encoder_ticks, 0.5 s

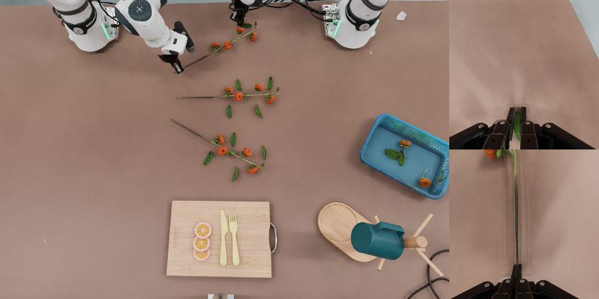R joints 26 14 38 -161 17 179 -73, 149 -163 17, -10 17 -98, 88 48 -1, 1. L joints -70 21 -26 -143 30 160 -2, -79 79 15, 1 0 -100, -86 52 0, 11. Camera 862 41 1059, -34 -2 -94, 0 100 -2
2343,2210,2480,220,2247,4085,1217,1,1254,2292,1753,416,2391,3868,2030,11

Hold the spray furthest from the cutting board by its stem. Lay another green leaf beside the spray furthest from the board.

2343,2210,2480,220,2247,4085,1217,0,1254,2299,1754,421,2392,3869,2029,26
